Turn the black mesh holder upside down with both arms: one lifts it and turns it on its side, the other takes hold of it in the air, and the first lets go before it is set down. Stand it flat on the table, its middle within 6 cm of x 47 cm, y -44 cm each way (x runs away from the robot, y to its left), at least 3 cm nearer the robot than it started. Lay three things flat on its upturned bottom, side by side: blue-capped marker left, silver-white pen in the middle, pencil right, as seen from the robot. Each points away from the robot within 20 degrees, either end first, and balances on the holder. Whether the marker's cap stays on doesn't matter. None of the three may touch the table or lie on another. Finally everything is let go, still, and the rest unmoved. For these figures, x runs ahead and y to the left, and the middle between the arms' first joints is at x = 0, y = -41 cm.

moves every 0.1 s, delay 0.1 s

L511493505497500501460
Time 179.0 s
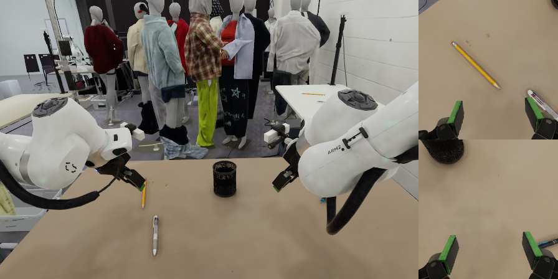C525 R555613402484586549581483557083e599502280 L439613407518587547585510448082e394502286

L522486510494500502460
L544481520489499504460
L554482526487499506466
L562486530486499507476
L561488531486499506486
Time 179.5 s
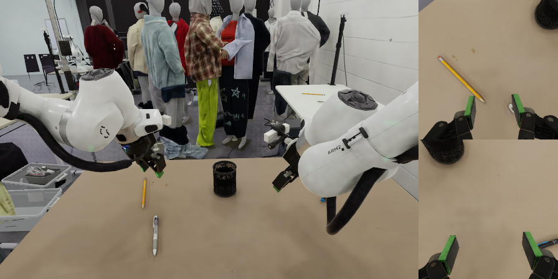C525 R555613402484586549581483557083e599502280 L461605416511595530585507447042e401505299

L560492529485499506495
L562494529485499506500
L558496529486499506500
L537497519492499504500
L532497517493500503500
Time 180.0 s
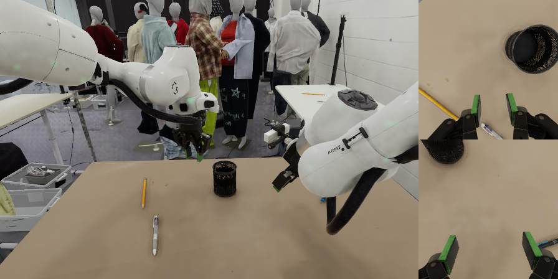C525 R555613402484586549581483557083e599502280 L489604429502600507585502447036e417517327

L523497510495500502500
L530499513494500502500
L529503514496499502500
L517499510
L506498504
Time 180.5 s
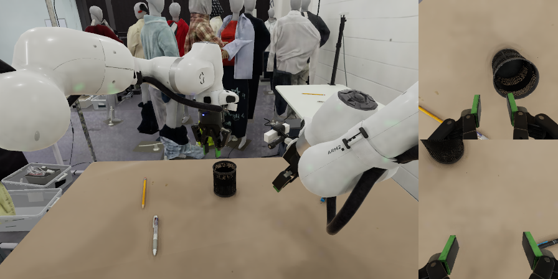C525 R555613402484586549581483557083e599502280 L502605434500600499585500447036e426530339

L497497500
L498498500
hold
hold
hold
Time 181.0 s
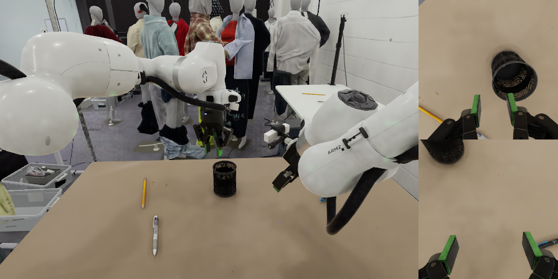C525 R555613402484586549581483557083e599502280 L501604435499600500585500448036e427532341

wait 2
L501510500
L501520500
L501533501
L500537502
L500529501
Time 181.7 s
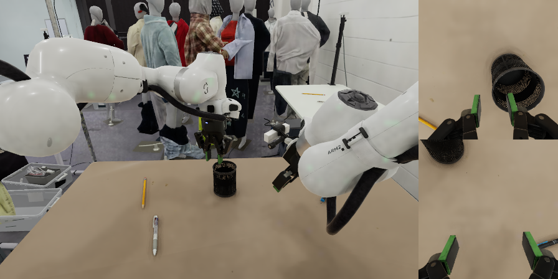C525 R555613402484586549581483557083e599502280 L501615435499600499585500447036e428533341

L500519500
L500507500501500500464
L499503500501500500464
L499501500500500500467
L499500500500500500476
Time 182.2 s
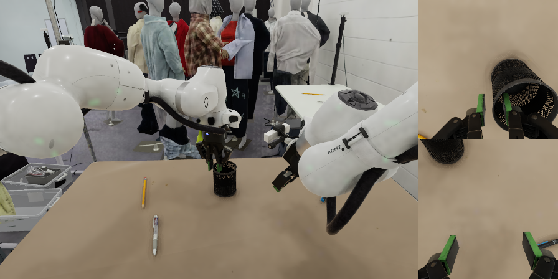C525 R555613402484586549581483557083e599502280 L502621435500600500585500447015e428534342

L500500500500500500486
L500501500500500501495
L500500500500500500495
R499496500499499504500 L500494500500500497495
R499491500497498508500 L500489499500500494495
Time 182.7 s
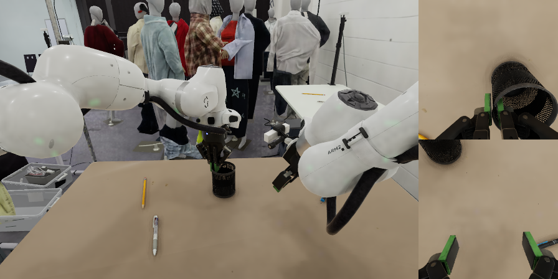C525 R555612402483586549581484557083e601502280 L502620435501600500585499447006e426532341

R496484501495497514500 L499485498499500486495
R494480502493496518500 L499487497499500480495
R490481504493495520500 L498490498499500477495
R489483506493495520500 L499490496499500477495
R485485508494496520500 L502488495499500478495
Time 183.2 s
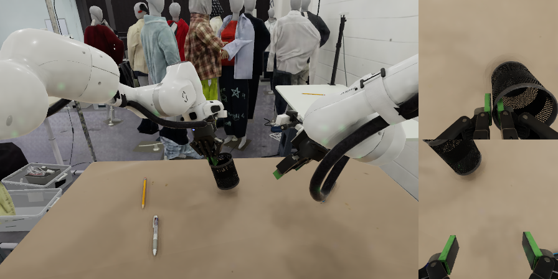C525 R552604404455581538578515561083e613503282 L502613435533594499580471448006e415525338

R484485509494496520500 L499488495500500478495
R483487509494495520500 L497489495500500478495
R483488509493495520500 L498489494499500477495
R482491511493496519500 L497489493499500477495
R481492511494496518500 L497488494500500478495
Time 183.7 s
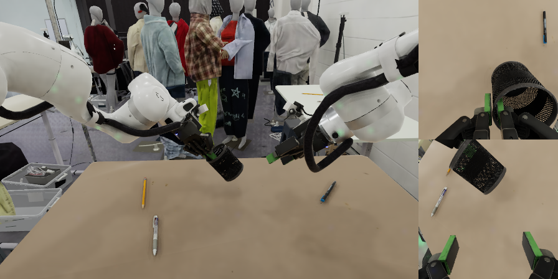C525 R544597408426563524562549562083e616504291 L501607433568574498563441449006e404519336

R480493510494496519500 L496489493500499478495
R481493509494496520500 L496489493500500478495
R481495509495496519500 L495490493500500477495
R479496508495497519500 L495489494499500477495
R478497508494497518500 L495489494499500477495
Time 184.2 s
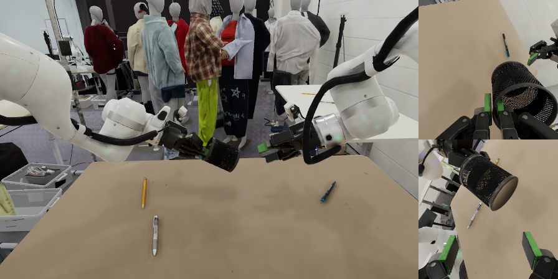C525 R533593411407536513536573558083e599506303 L498602430591542498535421450006e394519337

R479497507494496519500 L495489494500500478495
R481497506494496519500 L495489495500499478495
R481496505494497520500 L496489494499499478495
R484497503495497515500 L497490496500500482495
R487499503496498511500 L498492498500500487495
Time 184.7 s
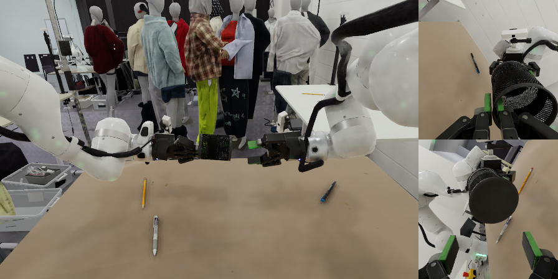C525 R523592413400505504506587550083e574514317 L496597427600505498503413451006e386523341

R494499502498499505500 L500494499500500494495
R498499501 L501497500
hold
hold
hold
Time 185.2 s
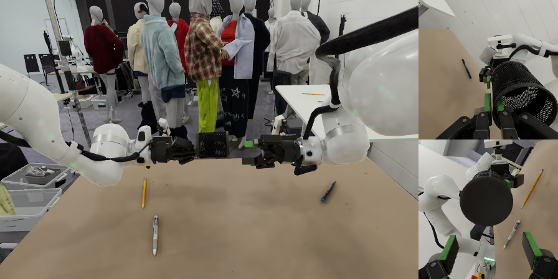C525 R522592413400500503502588548083e572517320 L496596427600500498499413451006e384526343

hold
R489499500
R477498501
R465497504
R463496507500501499500
R473496508
R482496507
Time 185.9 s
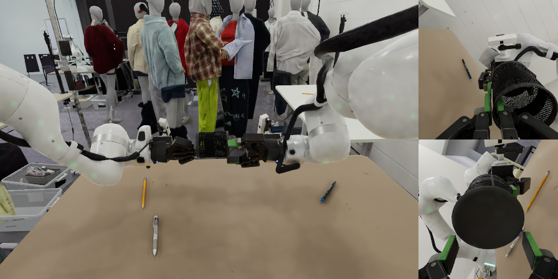C525 R507590415400502503503587548083e570517319 L496596427600500498499413451006e384526343

R493498504500500500460
R497501502500500500460
R499502501500500500460
R499501501500500500460
R499501501500500500460
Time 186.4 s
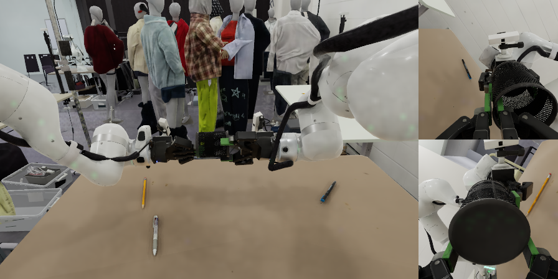C525 R505590416400502503503587548078e569517318 L496596427600499498499413451006e384526343

R499501501500500500460
hold
hold
hold
L501500499500500500519
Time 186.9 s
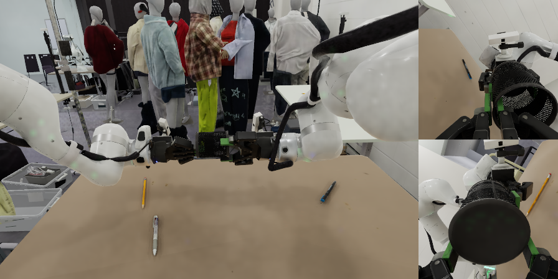C525 R505590416400502503503587548078e569517318 L495596427600500499499413451006e384526343

L501500499500500500519
L500500499500500500517
L498501501500500500508
R501498500 L484501502
R501498499 L473500501
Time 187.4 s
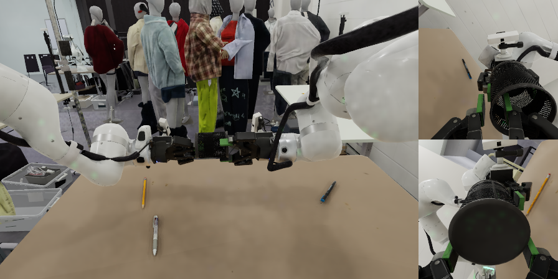C525 R505590416400502503503587548078e569517318 L495596427600500499499413451025e384523340

L463502496497497507500
L466503490495495515500
R500503497499501496490 L476504480494493520511
R500505495497502491490 L481505477493493520511
R499508492496504484490 L483510475493492520509
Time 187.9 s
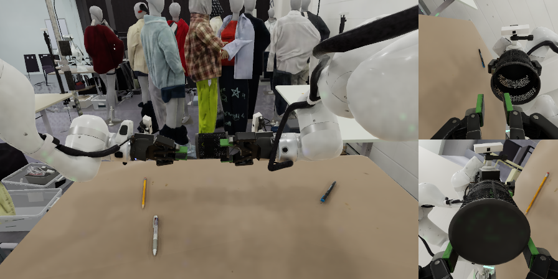C525 R505592415400508504509588546078e571515316 L479598421597524506525412459035e389513325

R500509490495505481490 L484509475493493520500
R500511488494506479490 L486508473493493521500
R500511488494506479490 L486509474493493520500
R501511488494506479490 L487510474493493520500
R501510488494505479490 L488510473493493520500
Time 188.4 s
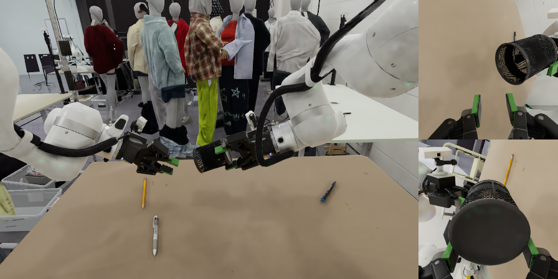C525 R505597410411544511545582535078e583507304 L471603408580558513560423476036e403504299

R502511488494505479490 L488511473493493521500
R501510489494505479490 L488511472493493521500
R501510489494506479490 L488511473493492521500
R502510489494506478490 L488511474493492521500
R502509489495505478490 L489511473493493521500
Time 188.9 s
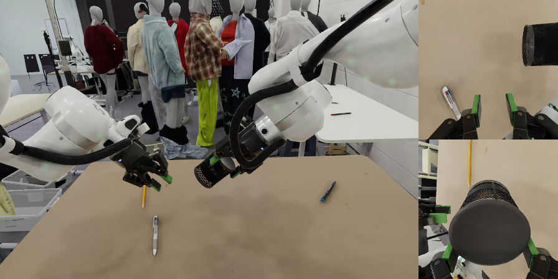C525 R506603404435575512575562521078e590504300 L465609394551585513586449495036e415505279

R502510489494505479490 L489511473493493520500
R502510490494506479490 L488512474493493520500
R502510491494506479490 L489513475493492521500
R501510492494505478490 L491515476493492521500
R501510494494505479490 L491515477493493521500
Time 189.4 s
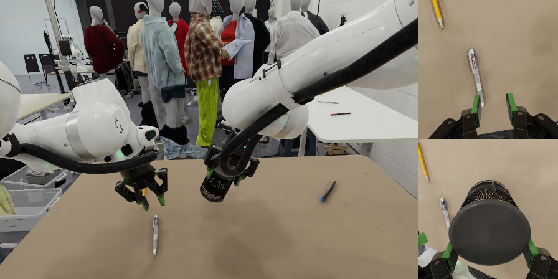C525 R507609398468595507595531507078e585505299 L460616379515599505598484512036e424510267

R502511495495506479490 L493516483495495515500
R501512495495505479490 L496516490497497510500
R500512497496504484490 L498510497499498504500
R498511500497503489490 L500503500
R500506501499501496490 L501498502
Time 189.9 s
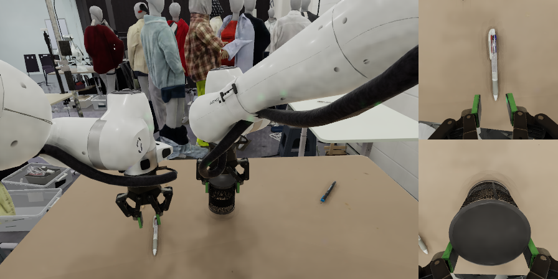C525 R507615395500600501600500498078e572509300 L458622374499600500598501518036e429513265

hold
R499498501
hold
hold
hold
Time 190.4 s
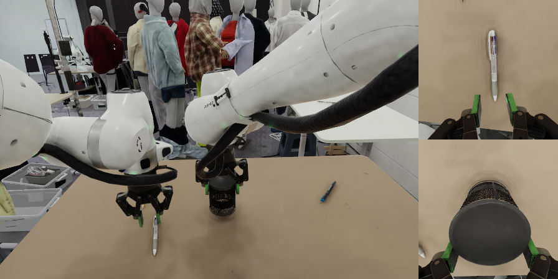C525 R507616395501600500600499498078e569510301 L458621374499600500598501518036e429513267

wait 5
R500507501 L500508507
R500513501 L499517515
R500517501 L499530517
R499515500 L500537513
R500507499500500500514 L501532506
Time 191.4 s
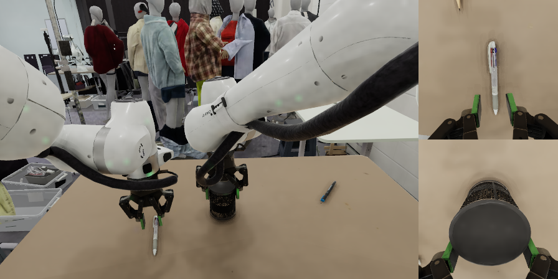C525 R507621395501600500600499498078e567511301 L457631379500600499598500518036e429511275

R500503500500500500505 L500524503
R500500500500500500505 L500500500
R500500500500500500505 L500500500
R500498500
L498505500
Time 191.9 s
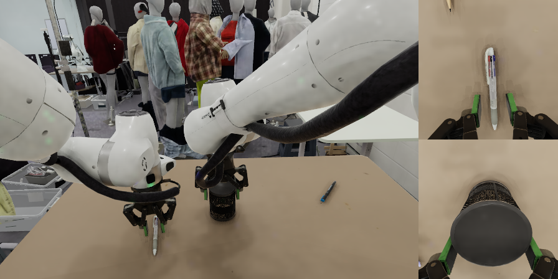C525 R507621396501600501600499498083e567511301 L457636379499600500598501518036e428510281

hold
hold
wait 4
L499503501
L499506502
L500505502500501499465
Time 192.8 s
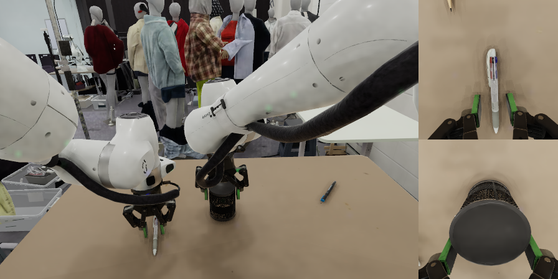C525 R507621396501600500600499498083e567511301 L457637380499600500598501518036e428510282

L500503501500501499465
L500501500500500500467
L499501500500500501477
L500500500500500500487
L500500500500500500491
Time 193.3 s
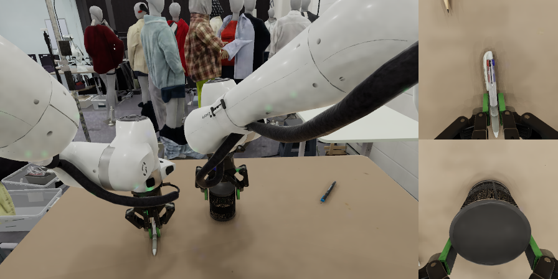C525 R507621395501600500600499498083e568511301 L457638380500600500599500517010e428510283

L500500500500500500491
R500490497 L501490500500500500491
R500481494 L502480501
R510465495500501500500 L510465503500501500491
R522457499500503500500 L517458506499503501491
R544463507500508500460 L526458509499504501491
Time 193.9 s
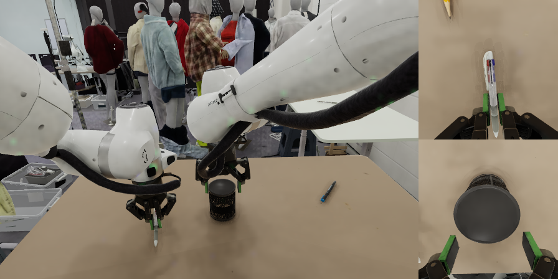C525 R511609394501600501600499496083e576508300 L462626382500600501599500515010e428510281

R557475512500512500460 L529463512499504501491
R565491517500514500460 L533471514500504500491
R562494517500514500466 L535474515499504500491
R562499516500514500475 L538477516499505500491
R562502517500514500485 L539478516499505501491
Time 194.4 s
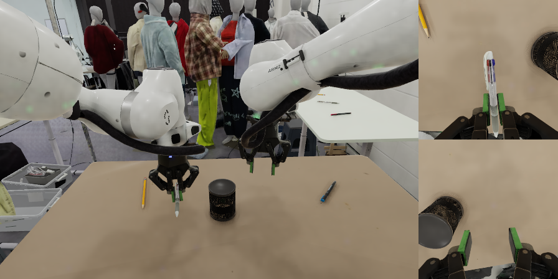C525 R543602402501600500596499471041e595504299 L479611389501600500600499506010e429510285

R563507517500514500495 L541482516500504501491
R562509518501513500500 L542485516500504501491
R560515517501513500500 L543490518499504501491
R559518518500514500500 L544492518499505500491
R557525518500514500500 L535496515499504500491
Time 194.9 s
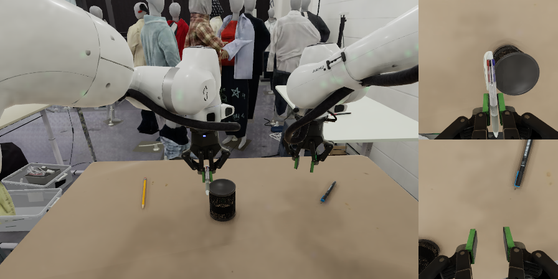C525 R577608411500600499584499446036e600504301 L501604399500600501600500498010e439516295

R554530519500514500500 L527498510
R539529514501508500500 L512499504
R526525510501503500500 L504500501
R508513506 L500500498
R503504503
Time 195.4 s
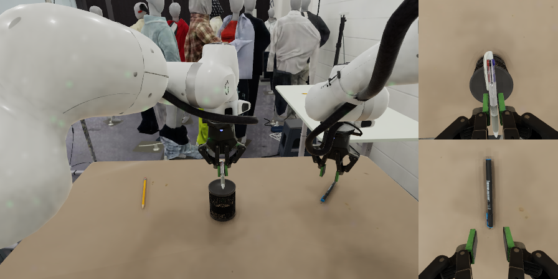C525 R596621416501600499576499435036e591506307 L507603402500600500600500497010e446522299

R498498502
R499499501
hold
hold
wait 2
R506508507500501500500 L498511499
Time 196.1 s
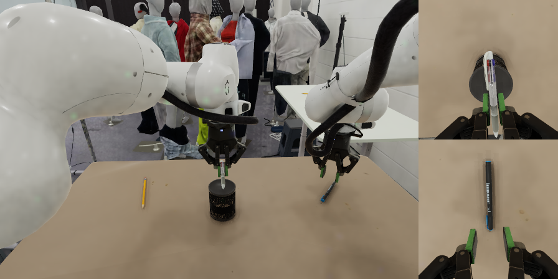C525 R595620417500600499577499436036e589507309 L507603401500600500600500497010e446522299

R512516512500502500500 L496522499
R512530513500503500500 L497526500
R506536509500503500500 L500522501
R501531505 L501510501500500500514
R500521503 L501504501500500500508
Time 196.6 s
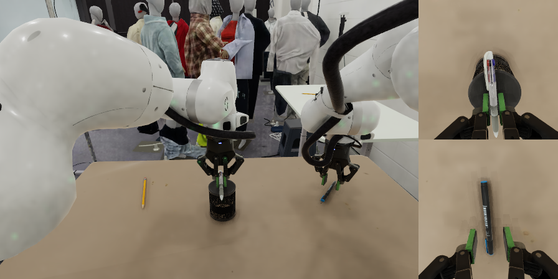C525 R600634421502600499573498432036e581512317 L506613400500600500600500497010e448523298

R499508501501500501465 L501500501500500500508
R500503500501500501465
R500501500500499500468
R499500500500499500478
R499500500500500500487
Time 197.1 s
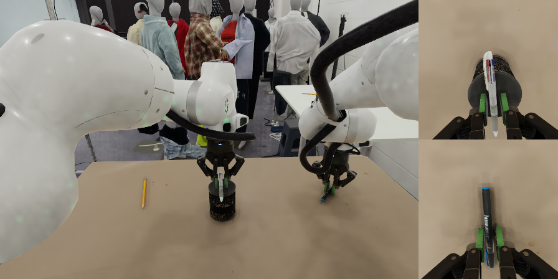C525 R599637421501600499574499433010e579514319 L506613401500600500600500497017e448524298

R500500500500500500491
R500500500500500500491
R500500500500500500491
R496486499 L500492501
R491473499 L500485501
R470459494500497501491 L477480508500498501518
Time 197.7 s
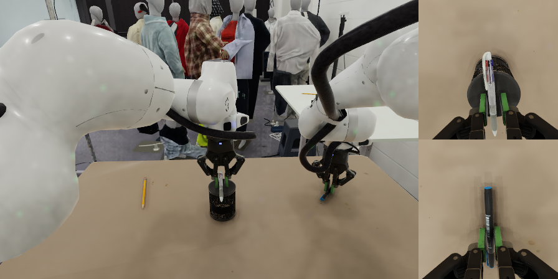C525 R598632421501600500574499433010e581512316 L507610401500600500600500497017e447523298

R456456490500494501491 L453482515500497500518
R444463487500489500491 L437493520500496499515
R443469487499487499491 L437503520500495499506
R441475487499487499491 L440512520501494501500
R439477488500486499491 L441512520501495500500
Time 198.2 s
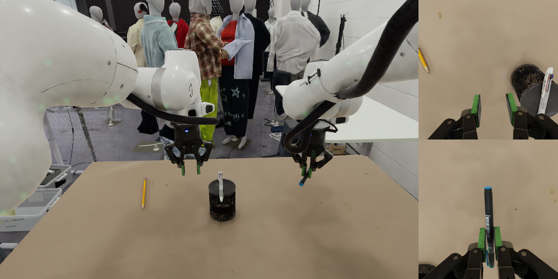C525 R570613416501600499586499449010e588506305 L478608411499600499600501506036e440518301

R438481487500486500491 L440513521501495500500
R439483488500486500491 L439516521500494499500
R437485488500486500491 L441521521500494500500
R436487489500486500491 L444524521500495499500
R436490488499486500491 L458523516501497500500
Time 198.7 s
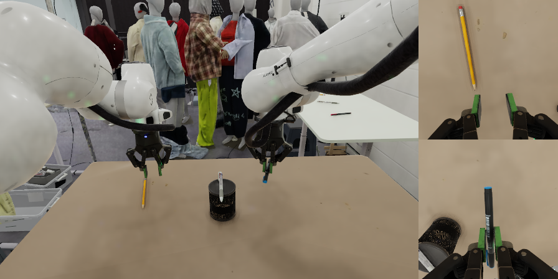C525 R536605408501600500597499474010e583507303 L446616422499600499598501517036e437517306

R436491489499486500491 L471520512
R435493489499486500491 L490510505
R435495489500486500491 L497504502
R449497492500492500491
R463498494500497500491
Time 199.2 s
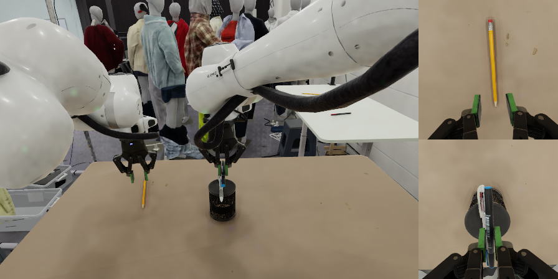C525 R503602402501600501600499498010e571510304 L438621425499600500598501518036e437519310

R485498498
R495498499
hold
hold
hold
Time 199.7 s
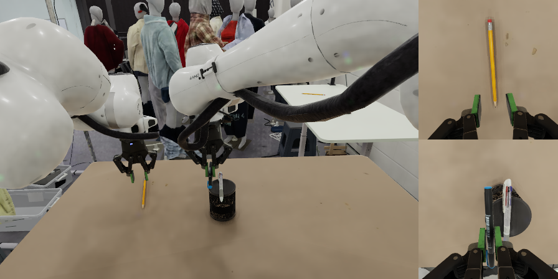C525 R499602402501600500600499498010e567512305 L438621425499600500598501518036e438519311

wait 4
R503512499 L499509507
R505523499 L498518513
R503528500 L497531515
R500523502 L499537512
R499511502500500500514 L501531506
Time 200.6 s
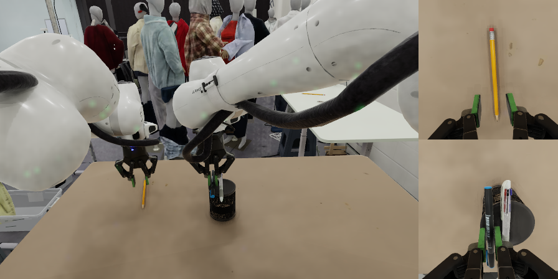C525 R501611401501600500600499498010e566513305 L437632429499600500598501518036e440523315

R500503502500500500507 L501522503
R500502502500500500507 L501509501500500499465
L500504501500500500465
L499502501500500500468
L500502501499500500478
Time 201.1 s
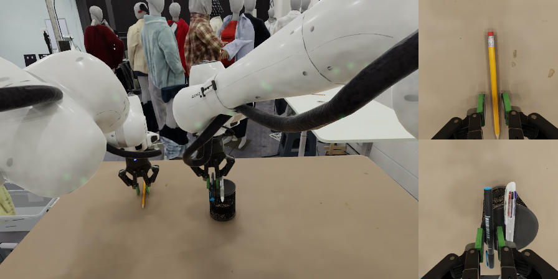C525 R501612401501600500600499498016e566513306 L437637429500600500598500518014e443526318

L500502501499500500487
L500501501499500500495
L500502501500500501495
L500502500500500501495
hold
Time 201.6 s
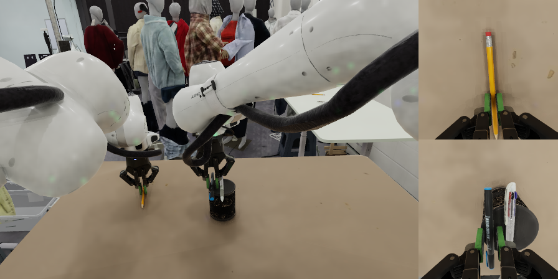C525 R500612401501600500600499498016e567513306 L437638430499600500598501518006e442526317

R501494500 L503488498
R501487500 L506475497
R520478499 L523458490500501500495
R540473496 L536452484499502499495
R558478495499501500540 L547457479499504500495
R561486494500500500540 L549465479500504501495
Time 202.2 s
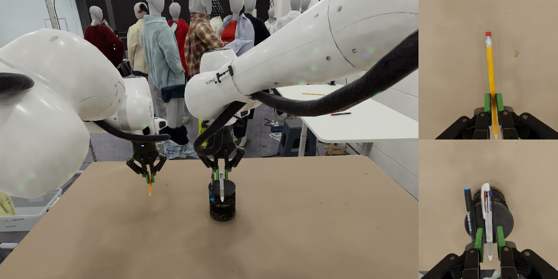C525 R514603402501600500600499498019e576509303 L452620424500600500599500514006e441522310

R560493494500499500540 L551472478500504501495
R560494495500500500540 L553474477500505500495
R561494495500500500540 L554477477499505500495
R560495495500500500536 L554479478500504500495
R559497494500500501527 L555484478500504501495
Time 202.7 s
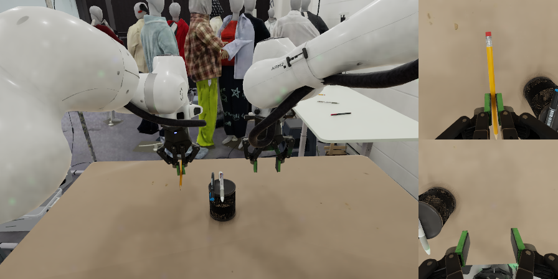C525 R546600401501600500600499497065e597504297 L481608413500600500600500505006e444521301

R560497496500499501518 L556487478500504501495
R560498496500499500509 L557490478499504501495
R559498495 L558491478500504500495
R547499495 L546495483
R535499496 L534497488500501500495
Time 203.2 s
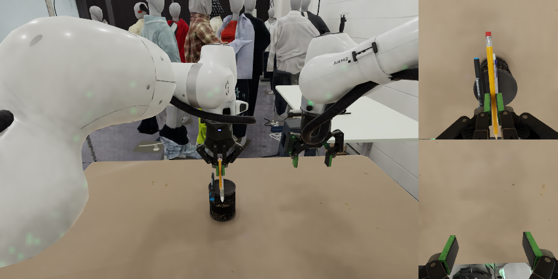C525 R576600400501600500600499498083e611503291 L511604401499600501600501497006e450525298

R514499497 L513498496
R503500497 L503497500
R498499497 L498498501
R500499498 L499497500
R501499498 L500497499
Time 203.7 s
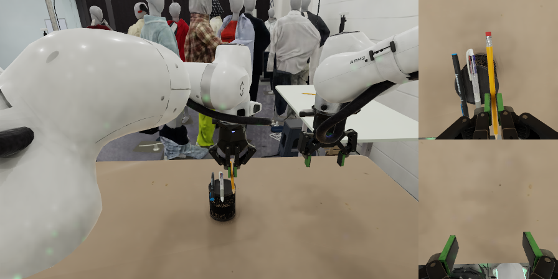C525 R580600400501600500600499498083e614503289 L514604401499600501600501497006e452528298

R501499498 L499498499
R500499498
hold
hold
hold
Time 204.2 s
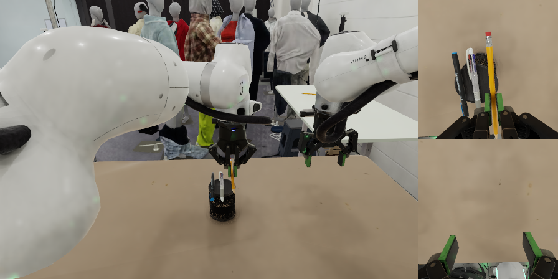C525 R580599399501600499600499498083e615503289 L514603400499600500600501497006e452528298

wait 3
L498511501
L496523501
L497528502
L501524501
L502510501500500499514
L502503501500500499508
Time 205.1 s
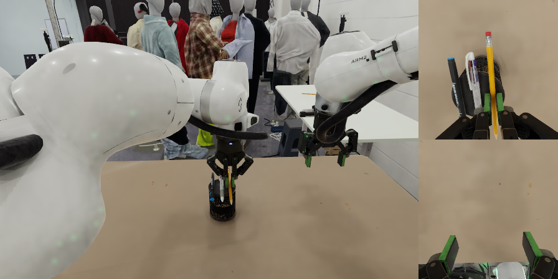C525 R580599399501600499600499498083e615503289 L513613400499600500600501497006e453529297

L501503501500500499507
L502502501
hold
hold
hold
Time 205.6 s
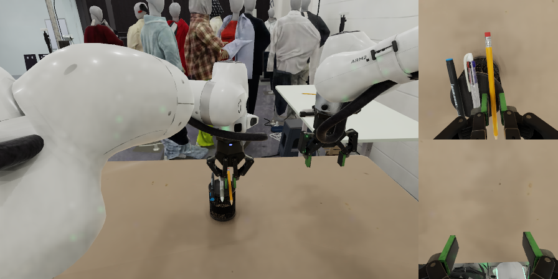C525 R580599399501600499600499498083e615503289 L513613400499600500600501497013e453529297

hold
L500493500
L500486500
L486469497499500500540
L472457494499500501540
L457455490499500501540
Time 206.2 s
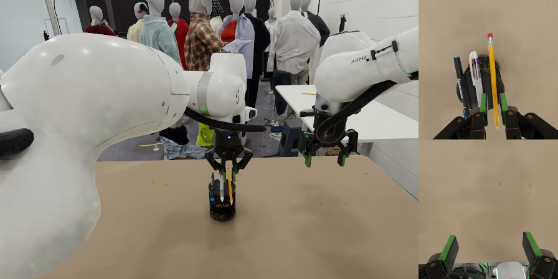C525 R580599399501600499600499498083e615503289 L508602401500600500600500497025e449525296

L451462488500500501540
L457478488500500500540
L467486491500500500539
L484496496500500501530
L495499498501500501521
